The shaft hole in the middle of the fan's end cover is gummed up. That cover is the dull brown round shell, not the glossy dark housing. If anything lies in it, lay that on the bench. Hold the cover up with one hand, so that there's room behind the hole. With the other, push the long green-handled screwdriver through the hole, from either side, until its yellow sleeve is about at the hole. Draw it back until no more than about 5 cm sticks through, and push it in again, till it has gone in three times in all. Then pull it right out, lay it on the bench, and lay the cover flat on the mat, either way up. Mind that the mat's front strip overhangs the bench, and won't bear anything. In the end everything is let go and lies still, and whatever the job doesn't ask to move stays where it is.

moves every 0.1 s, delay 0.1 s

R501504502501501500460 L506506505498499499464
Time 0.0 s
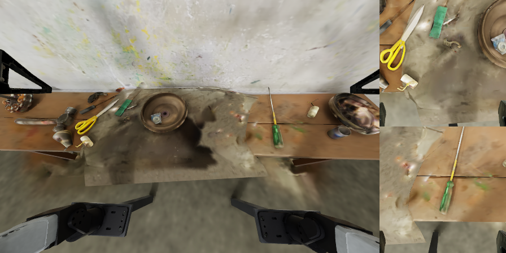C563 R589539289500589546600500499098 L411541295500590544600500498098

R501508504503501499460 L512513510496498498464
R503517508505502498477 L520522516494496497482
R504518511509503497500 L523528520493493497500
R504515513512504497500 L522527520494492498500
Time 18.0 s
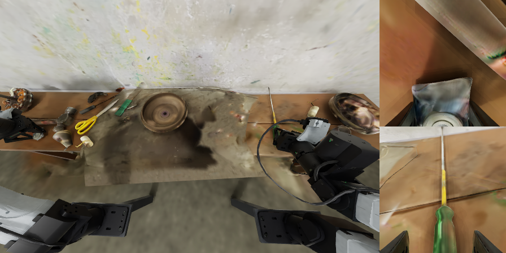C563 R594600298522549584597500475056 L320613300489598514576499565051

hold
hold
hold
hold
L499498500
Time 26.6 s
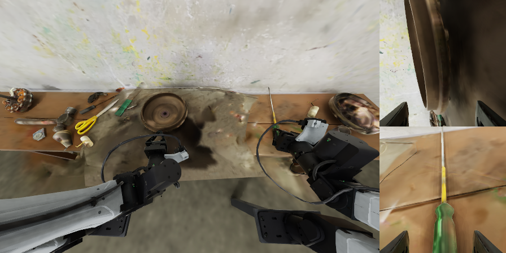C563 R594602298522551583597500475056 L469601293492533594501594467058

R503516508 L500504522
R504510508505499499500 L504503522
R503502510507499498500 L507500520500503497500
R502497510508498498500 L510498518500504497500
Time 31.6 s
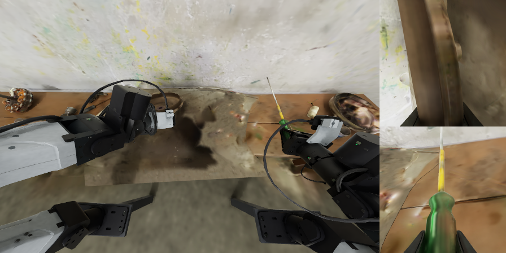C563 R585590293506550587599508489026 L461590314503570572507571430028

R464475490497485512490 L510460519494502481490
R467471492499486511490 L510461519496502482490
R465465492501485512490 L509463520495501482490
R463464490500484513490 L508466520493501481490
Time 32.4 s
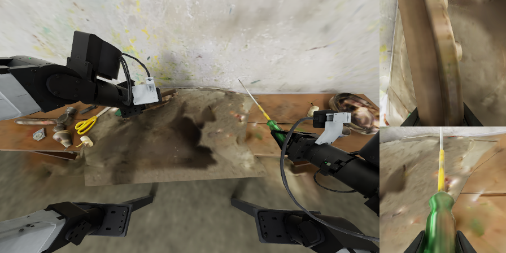C563 R568581287473555579595527513026 L457580319520583551525547415028

R465465485500485513490 L510469517495502480490
R463464482499483513490 L510468516494502478490
R467467484500485512490 L512469515495502480490
R465465482500484512490 L511468515495501478490
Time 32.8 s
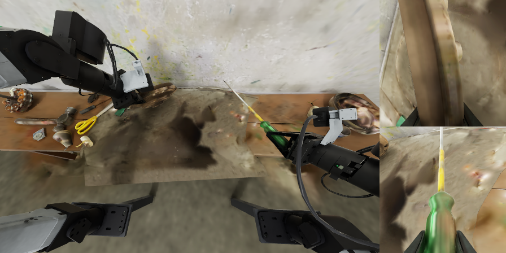C563 R559575283457555572589538525026 L454576322530585543533533412028

R464466479499484513490 L511467513494502476490
R469468481499486512490 L513469512496502478490
R467466479499485513490 L511467514496502476490
R465466477498484513490 L512465512495501474490
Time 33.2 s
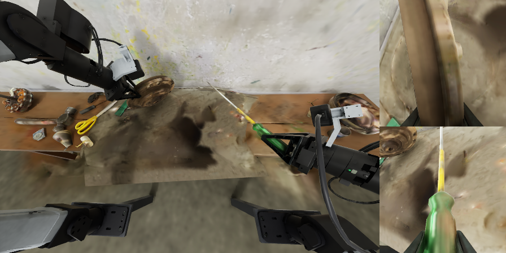C563 R550570278443553563581547534026 L451572325539585536541519411028

R470470480499486511490 L514468510497502476490
R470470481498486511490 L513466510497502474490
R471471482497487511490 L513464508496502473490
R475473484499488510490 L515466508498503475490
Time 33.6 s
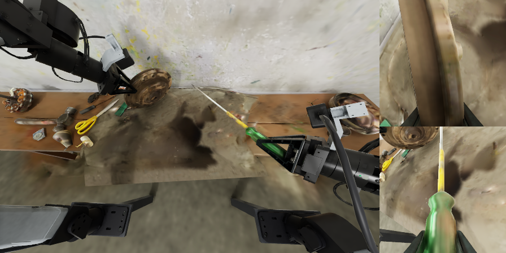C563 R542565273431550552572556541026 L448569327550581531548505412028

R475475490499490509490 L513465509498502473490
R476477495500492508490 L514464507498502472490
R477476498502493508490 L515465506498503472490
R482475505504496507490 L515465506499503474490
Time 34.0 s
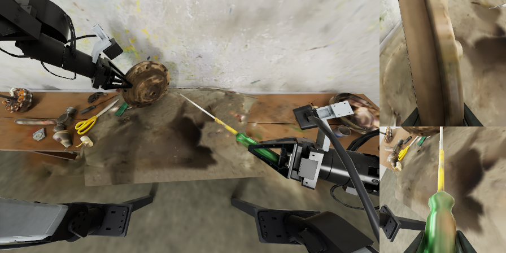C563 R535565269424550541565563543026 L445565329559575529552492415028

R485474509506498506490 L517466504500503475490
R486474509507498505490 L517466503501504476490
R487474510508498505490 L517467503502504477490
R490474510509499505490 L517468504502504478490
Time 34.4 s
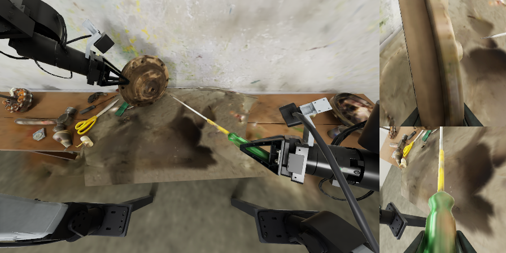C563 R531565270422550537562566543026 L444563330566570529554483417028

R490475511509500504490 L516468504502504478490
R490475510509500504490 L516467504502504478490
R491476510508500504490 L516468504503504479490
R494475509508500504490 L517469503504505481490
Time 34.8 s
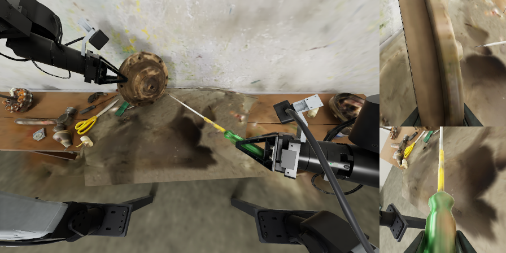C563 R529565272421549537562566543026 L443562331570566529555477420028

R495475507508500504490 L518470502505506483490
R495475505508500504490 L518471502505506484490
R496475504508500504490 L518472502505506484490
R496475504508500504490 L518472502505506484490
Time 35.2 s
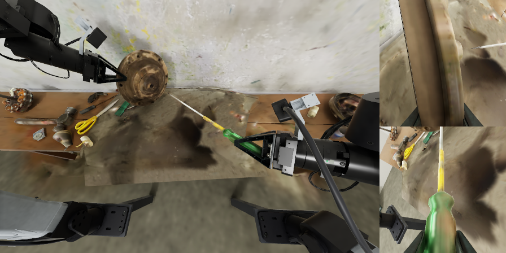C563 R528565273421549537562566543026 L443561331571564529555476420028

R496475504508500504490 L517474501505506485490
R496478503508500503490 L515478499504505486490
R498484502506500502490 L514483497503505488490
R499493501503500501490 L511487497502504490490
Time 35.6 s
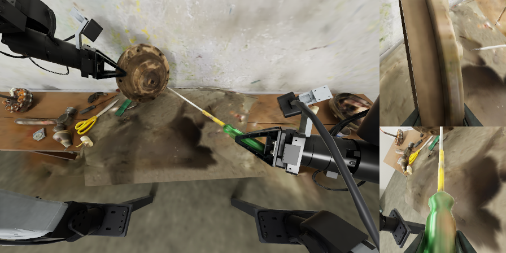C563 R527560274420545540560565547026 L445557332575559529552475418028

L509490498501503492490
L507493499501502494490
R501502500 L505495499501502496490
L503497500
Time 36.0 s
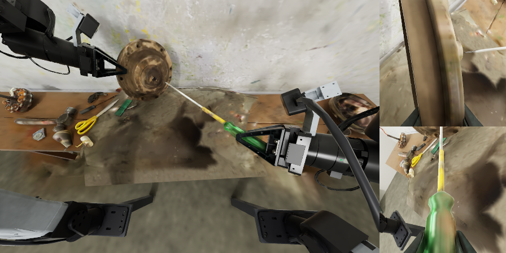C563 R527558274420543541559564548026 L447554332579554528548472417028

hold
hold
hold
hold
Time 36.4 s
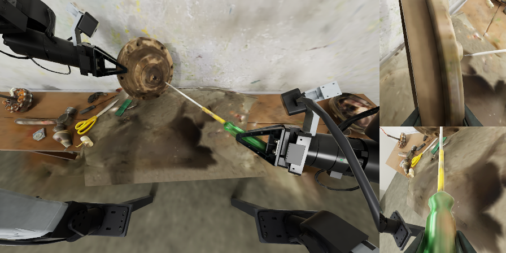C563 R527558274420543541559564548026 L447554332581552528547471417028

hold
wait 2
R500502499
R500502499
L501501498
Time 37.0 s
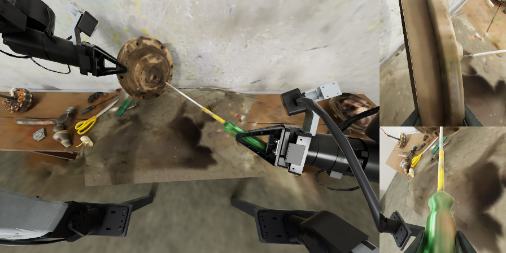C563 R527558274420543541559564548026 L447554332581552528547472416028

L503501497
L507501495
L510500493
L509500493
L509498492
L507494492501498501490
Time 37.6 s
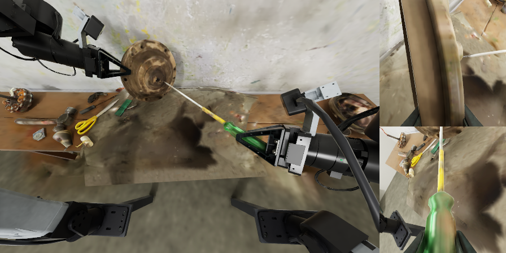C563 R527559274420544541560564548026 L450556331581552526546470416028

L507492492502497502490
L505491492503497502490
L506491493503497502490
L505493494502497503490
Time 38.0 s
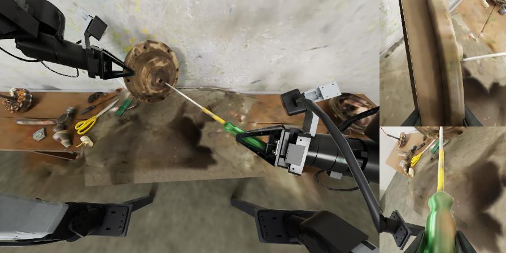C563 R527559274420544541560564548026 L453555330582552525545469416028

L503495495502497503490
L502496495502497503490
L500497496502497503490
L499496497503497503490
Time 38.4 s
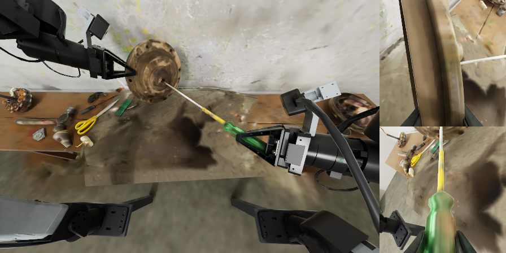C563 R527559274420544541560564548026 L455554329582551525545468416028

L498496497503497504490
L497496497503497504490
L497496497503497504490
L497496497503497504490
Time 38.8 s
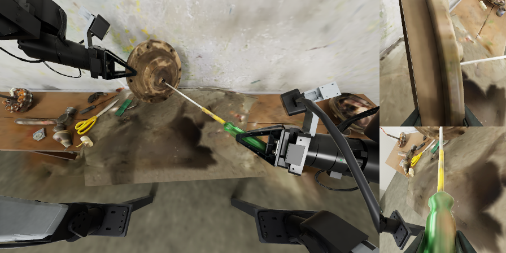C563 R527559274420544541560564548026 L455554329582551525545469416028

L497496498502497503490
L498498500502498502490
L498501502
L499503502
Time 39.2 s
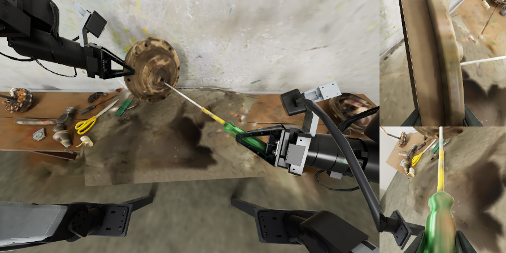C563 R527559274420543540559564548026 L455553328581552528547471417028

L499502502
hold
hold
hold
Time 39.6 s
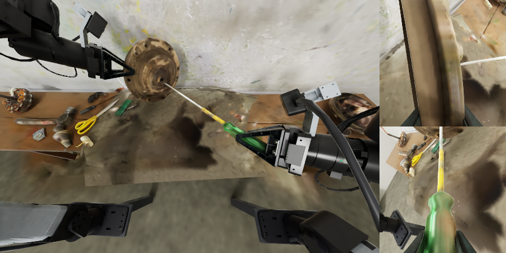C563 R527559274420544540559564548026 L455553328580553529548472417028

L501501499
L502501498
L503500496
L505499493
L505497493
L505495494
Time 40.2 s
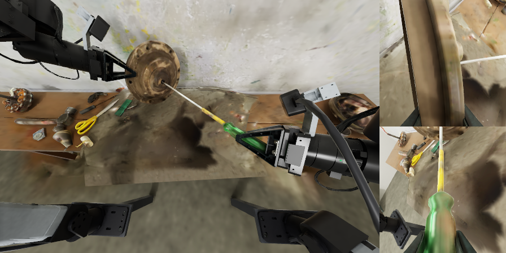C563 R527559274420544540559564548026 L456554327580553528548471417028

L503495497
L501496499
L500497499
L500498499
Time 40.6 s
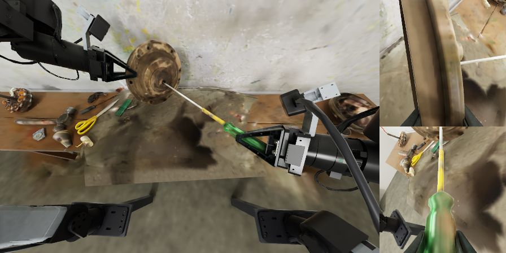C563 R527559274420544540559564548026 L457554326580553528548471417028

L500498499
L500498499
L500498499
hold
hold
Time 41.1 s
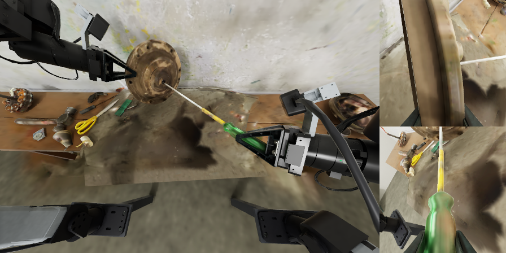C563 R527559274420544540559564548026 L456553326580553528548472417028

hold
hold
R492501508
R485502515
R477502526
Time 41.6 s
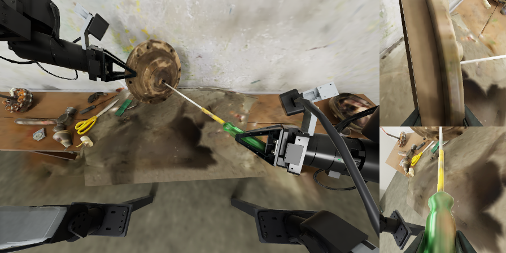C563 R526559275420544540559564548026 L456553326580553529548472417028

R472500532
R469498535 L502497500
R479495525 L502496500
R479494526502502501490 L502496500
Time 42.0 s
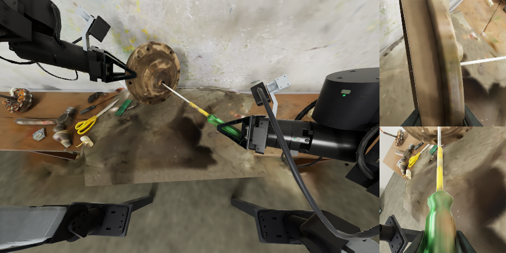C563 R518563283420545538559564548026 L456554326579554529549472417028

R477494529502502501490 L502496500
R470494536502502501490 L502496500
R478494527503502502490 L502497500
R478493527503503502490 L502497500
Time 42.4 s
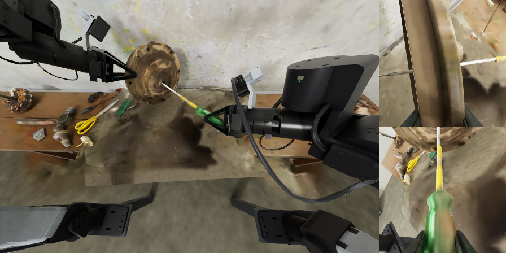C563 R510564291419546537559565548026 L456554326579554529549472417028

R476493529503503501490 L502497500
R470494536502502501490 L502497500
R471495535503502501490 L501497500
R474495531503502501490 L501498501
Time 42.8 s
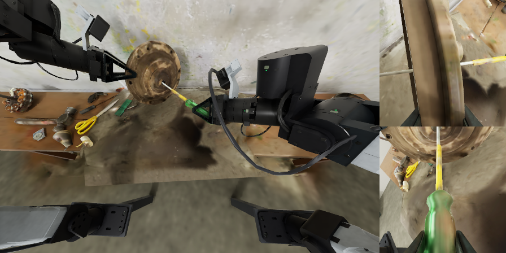C563 R502565299419546538559565548026 L456554326580553529549472417028

R482495522502502501490
R488494515502502501490
R499493504502502501490
R506492496
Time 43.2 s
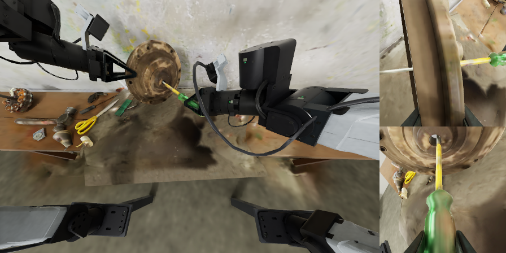C563 R497566305419545538559565548026 L457553325580553528548472417028

R516491485
R526490475
R528490472
R530490472 L499502501
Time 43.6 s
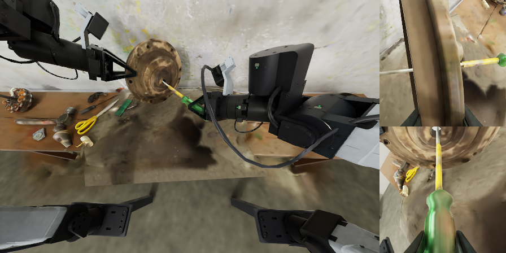C563 R502565300420545539559564548026 L457552326581552528547472417028

R529490470 L499504500
R530491467 L498504500
R522492476 L498504500
R522493476 L499504500
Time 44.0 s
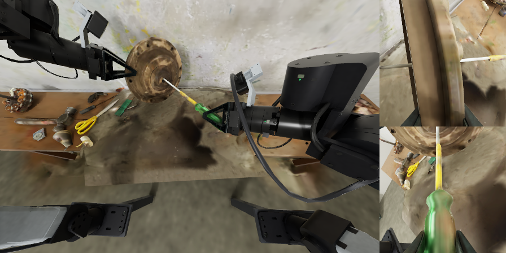C563 R511563291420544540560565547026 L457552326581552529547472416028

R524494474 L499504499
R525493473 L499504499
R523492475 L498504500
R519493479 L499504499
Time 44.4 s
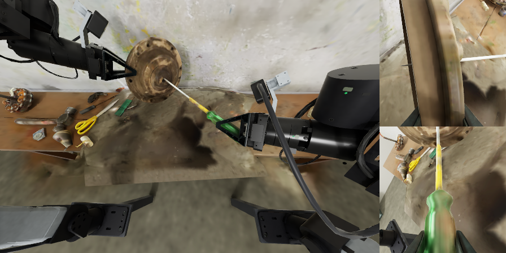C563 R519561283420544540560565547026 L457552326581551529547472416028

R513495485 L499504499
R509496490 L499504499
R499497500 L498504500
R492498507 L499504499
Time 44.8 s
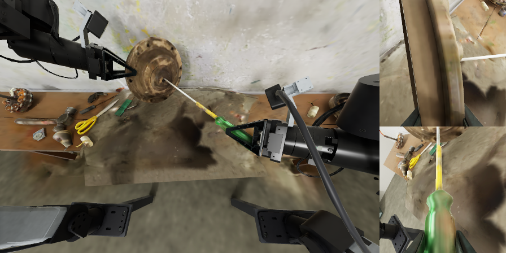C563 R523560279420545540560565546026 L457552326581551529547472416028

R481500518 L499504499
R473499529 L499504499
R472496531503501501490 L500502499
R472493534503502501490
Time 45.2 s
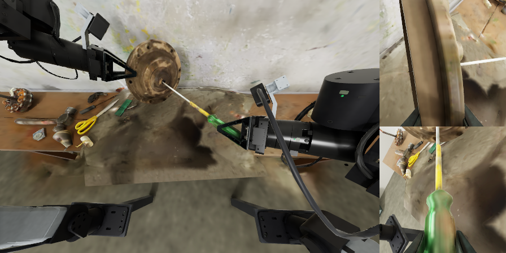C563 R517564283420546538559565547026 L457553326580553529548472417028

R472492535504502502490 L501498500
R469492538504502502490
R477491528504502502490 L501498500
R477491528504503502490 L502498500
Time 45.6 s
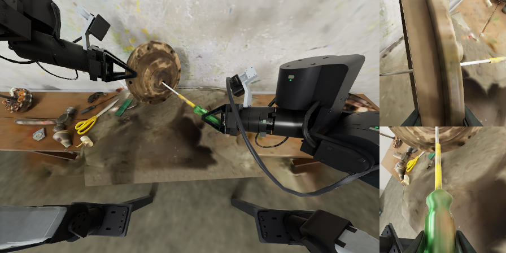C563 R508565293419546537559565548026 L456553326579554529549472417028

R475491531503503502490 L502498500
R473492532503502502490 L502498500
R475492530503502502490 L501498500
R479492525503502501490 L501498500
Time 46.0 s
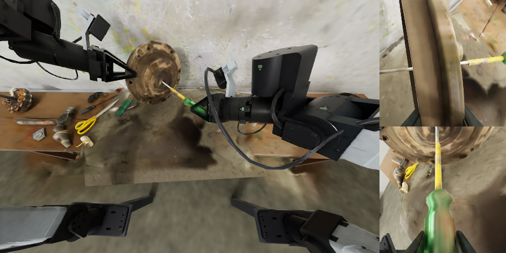C563 R501566301420546538559565547026 L456553326579554529549472417028

R484492519503502501490 L501498500
R489492514503502501490 L502498500
R499491503503502501490
R505490497503501501490
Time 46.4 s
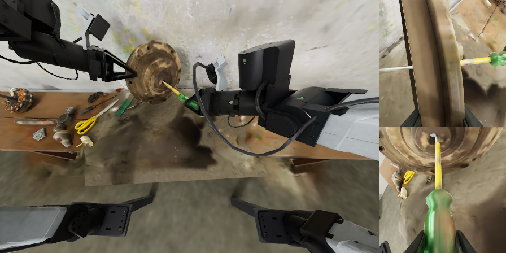C563 R497566305420546538560565547026 L457553326580553528548472417028

R516489486
R525488475
R528488472
R529487472
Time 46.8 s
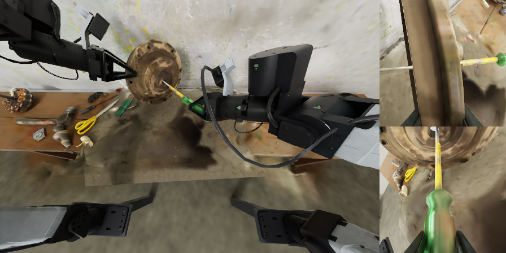C563 R502565300420545539560565547026 L457553325581552528547471417028

R528488470 L498501501
R531490467 L498502501
R522491476 L498502500
R522491477 L499503500
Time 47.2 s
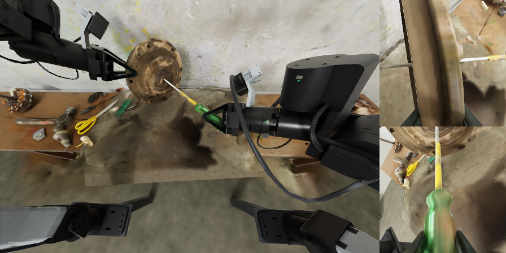C563 R511563290420545540560565546026 L457552325581551528547472416028

R524490476 L498503500
R525491474 L498503500
R522490476 L498503500
R519492480 L499503500
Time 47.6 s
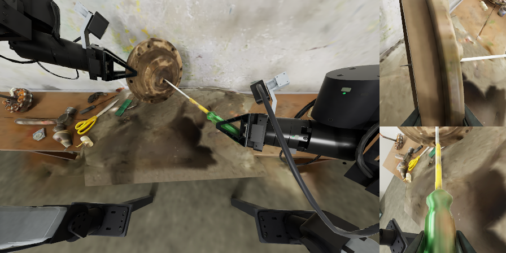C563 R519562282420545540560565546026 L457552325581551528547472416028

R513494486 L499503500
R509495490 L499503500
R499496500 L498503500
R492497508 L498503500
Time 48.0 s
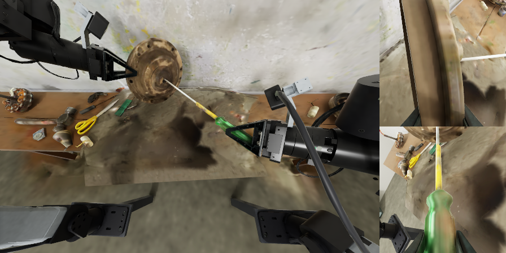C563 R523561278420545540560565546026 L457552326581551528547472416028

R481498519 L499502500
R473497529504500501490
R473494531504501501490
R472491534504502502490 L501498499
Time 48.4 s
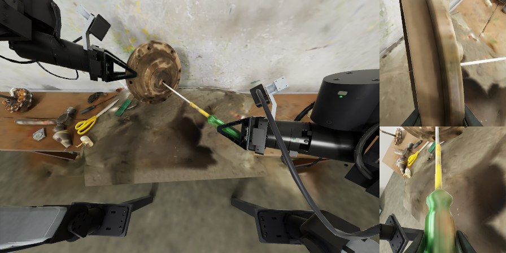C563 R518564283420546538560565547026 L457553326579554529549473417028

R471491535504502502490 L502498499
R469491537504502502490 L502497499
R478490528504502502490 L502497499
R480490526504502502490 L502497500
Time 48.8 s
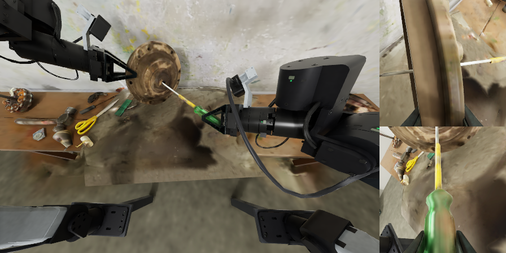C563 R509565292420547537560565547026 L457554326579554529549472417028

R481490524503502502490 L502497499
R479491525503502502490 L502497500
R481491522503502502490 L502497500
R485491517503502502490 L502498500
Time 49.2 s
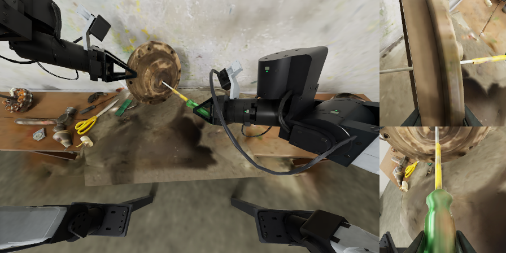C563 R503566299420546538560565547026 L457554326579554528549472417028

R487491515503502501490 L501498500
R489491514503501501490
R490492513503501501490
R490493512503501501490
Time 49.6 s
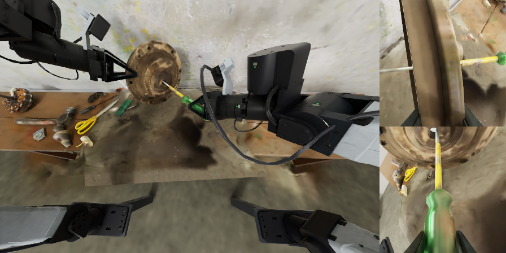C563 R500566302420546539560565547026 L457553325580553528548472417028

R490493512
R491493510
R492493509
R493493508
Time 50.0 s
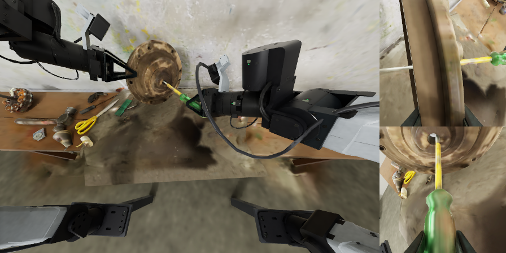C563 R498566304420545539560565547026 L457553325580553528548472417028

R494493507
R495493506
R495493505
R495493505
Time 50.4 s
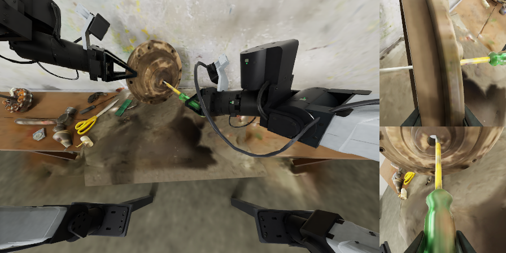C563 R498566305420545539560565547026 L457553325580553528548472417028

R495493505
R497494504
R498494503
R499495502
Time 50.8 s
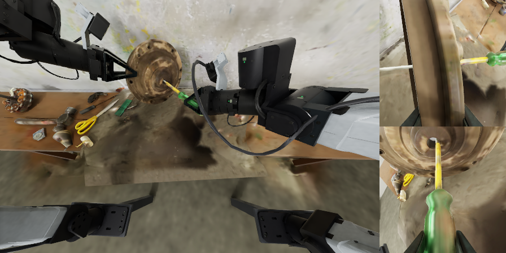C563 R497566306420545540560564547026 L457553325581552528547472416028

R499496501
R499497501
R499498500
R500498500
R499498500
R499498500
R500498500
R500498500
R500498500
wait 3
R505497494
R511496488
R521495477
